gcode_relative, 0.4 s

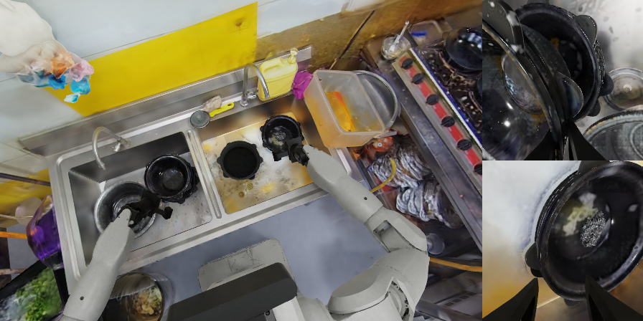R 535 -405 150, 45 -6 -89, 89 -5 46, 42. L 523 223 183, 40 -37 -84, -59 60 -54, 10. Camera 213 -40 1312, 28 -10 -95, -35 -94 0

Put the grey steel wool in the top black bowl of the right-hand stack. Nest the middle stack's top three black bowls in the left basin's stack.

T1 G91 G1 X3.0 Y1.3 Z-24.5 A0.2 B-1.4 C0.1 S42.0
T2 G91 G1 X-1.1 Y0.4 Z-38.6 A0.0 B0.1 C-0.1 S0.0
